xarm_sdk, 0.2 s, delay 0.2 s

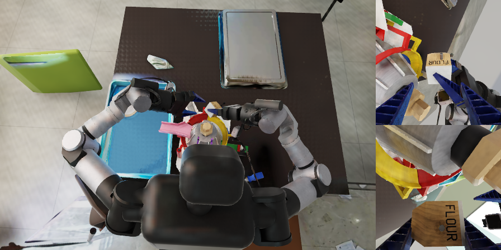R 429 -64 286, 29 72 -63, -42 68 60, 62. L 420 4 330, 19 -81 -56, 38 -47 80, 73. Camera -47 22 1341, 35 2 -94, 4 -100 -1
right.set_servo_cartesian([429.4, -64.0, 286.1, 136.4, 30.2, -173.9])
right.set_gripper_position(509)
left.set_servo_cartesian([419.7, 3.5, 330.3, 124.9, 12.4, 21.8])
left.set_gripper_position(597)

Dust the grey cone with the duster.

right.set_servo_cartesian([429.6, -61.2, 287.3, 135.7, 30.2, -174.6])
right.set_gripper_position(176)
left.set_servo_cartesian([419.1, 4.0, 328.5, 124.8, 13.6, 22.9])
left.set_gripper_position(603)
